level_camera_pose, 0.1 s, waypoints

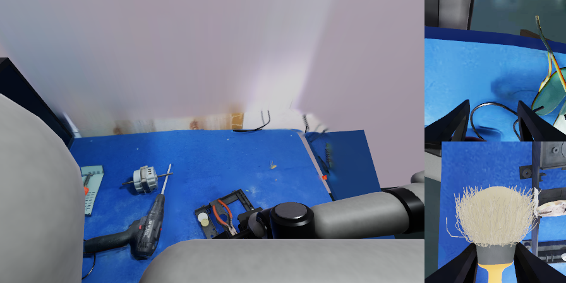R 107 569 173, 1 100 -3, -34 3 94, 34. L -340 591 81, -1 100 -2, -98 -1 -22, 47. Base. Camera 643, 0 73 69, 100 0 0
R527642293501600497466503594034 L415648270499600498402499478047 B500500500

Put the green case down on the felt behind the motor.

R525646286501600499473501596020 L408652270498600502403499476046
